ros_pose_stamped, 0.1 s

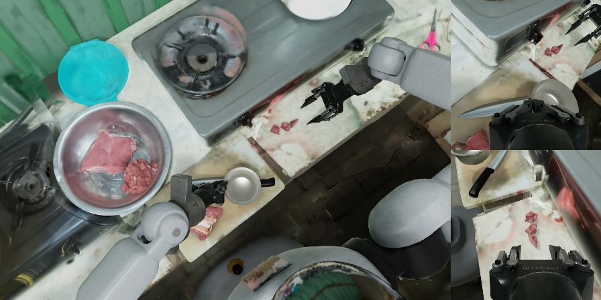R 350 -394 171, 18 55 -82, 95 -31 0, 49. L 319 -85 211, 14 -63 -76, -72 -60 36, 7. Camera 120 57 1386, 22 -16 -96, -58 -81 0
right_pose: {position: {x: 0.3505, y: -0.3941, z: 0.1709}, orientation: {x: -0.772, y: -0.559, z: -0.245, w: 0.177}}
right_gripper: {position: 0.0491}
left_pose: {position: {x: 0.3192, y: -0.0850, z: 0.2112}, orientation: {x: 0.872, y: -0.348, z: 0.193, w: 0.284}}
left_gripper: {position: 0.0068}

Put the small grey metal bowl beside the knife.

right_pose: {position: {x: 0.3507, y: -0.3942, z: 0.1710}, orientation: {x: -0.773, y: -0.559, z: -0.245, w: 0.177}}
right_gripper: {position: 0.0496}
left_pose: {position: {x: 0.3180, y: -0.1531, z: 0.2043}, orientation: {x: 0.872, y: -0.349, z: 0.193, w: 0.284}}
left_gripper: {position: 0.0000}
